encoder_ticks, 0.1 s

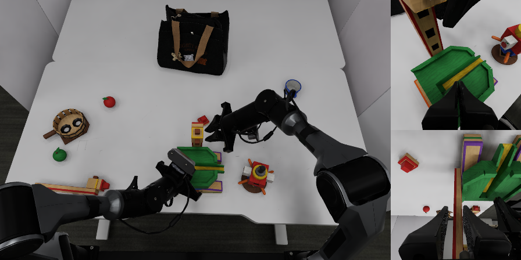R joints 17 109 -74 46 54 82, 337 -44 136, 1 63 -78, -100 -2 -2, 23. L joints -63 93 -37 -70 -20 53, 234 9 95, 55 -44 -71, -62 -78 0, 0. Camera -3 -9 848, 44 1 -90, 3 -100 0
2247,3284,1202,2567,2663,2983,23,1333,3106,1633,1254,1823,2653,0

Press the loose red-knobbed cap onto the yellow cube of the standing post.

2187,3220,1231,2549,2719,2969,22,1316,3001,1664,1041,1832,2846,13
